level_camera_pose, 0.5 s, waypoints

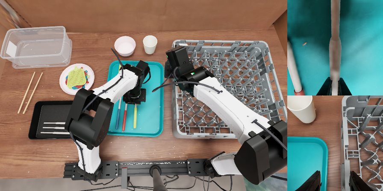R 131 616 359, 1 75 67, 100 2 -3, 30. L -43 757 230, 1 99 -15, 100 -2 -3, 8. Camera 793, 0 94 33, 100 1 0
R533654340501575567600502497030 L489689307501599485600498497008

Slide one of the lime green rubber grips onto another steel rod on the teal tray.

R535657341505576565600500493031 L489693304499598480600500496023
